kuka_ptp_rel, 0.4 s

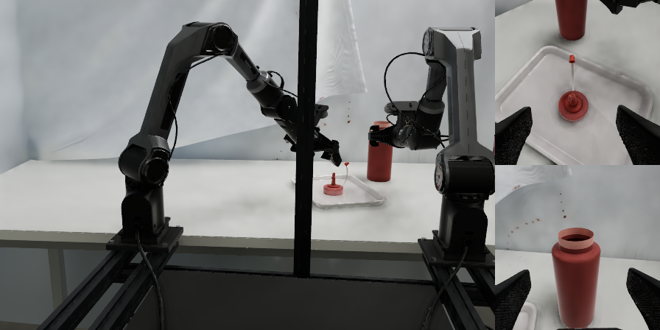R joints 3 118 -48 -9 -55 4, 506 -242 148, 97 19 -16, 19 -98 0, 99. L joints -44 116 -67 -3 -1 1, 376 -57 109, 55 -50 -66, -68 -74 -1, 83. Camera -945 -14 419, 96 11 -25, 12 -99 0

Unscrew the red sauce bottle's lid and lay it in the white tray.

R: PTP_REL {A1 0.05, A2 0.13, A3 -0.10, A4 0.04, A5 -0.06, A6 -0.03}
R: GRIP(99.5)
L: PTP_REL {A1 -0.06, A2 -0.02, A3 0.15, A4 -0.77, A5 -0.18, A6 0.74}
L: GRIP(83.7)
